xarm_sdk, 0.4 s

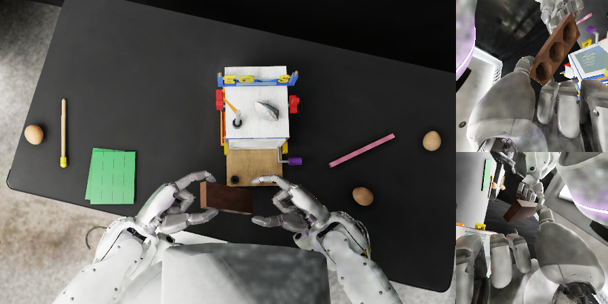R 274 -13 149, -27 96 -5, -95 -26 20, 71, tips -57 -55 200, -55 -141 201, -24 -78 96, -5 -82 91, 16 -87 80. L 260 87 206, 30 -95 -7, 93 31 -20, 52, tips -50 65 199, -50 128 200, -25 77 99, -5 79 94, 14 83 85. Camera 245 48 1012, 15 4 -99, 24 -97 0
right.set_servo_cartesian([274.5, -12.6, 148.9, 104.6, 78.1, -150.0])
right.set_gripper_position(651)
right.move_thumb(-56.8, -55.4, 200.3)
right.move_index(-54.9, -141.4, 200.6)
right.move_middle(-24.3, -77.7, 96.4)
right.move_ring(-4.6, -81.7, 91.3)
right.move_little(16.1, -87.3, 80.4)
left.set_servo_cartesian([259.8, 87.2, 205.9, -109.8, 77.4, 178.1])
left.set_gripper_position(469)
left.move_thumb(-50.2, 65.1, 199.5)
left.move_index(-49.5, 128.2, 199.7)
left.move_middle(-25.4, 76.8, 99.3)
left.move_ring(-5.3, 79.3, 94.0)
left.move_little(13.6, 82.9, 84.6)

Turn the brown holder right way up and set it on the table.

right.set_servo_cartesian([276.5, -20.1, 149.2, 104.2, 78.0, -150.3])
right.set_gripper_position(672)
right.move_thumb(-56.7, -55.6, 200.3)
right.move_index(-54.8, -141.1, 200.6)
left.set_servo_cartesian([259.8, 87.1, 206.0, -109.7, 77.5, 178.2])
left.set_gripper_position(270)
left.move_thumb(-50.1, 65.1, 199.5)
left.move_index(-49.4, 128.1, 199.7)
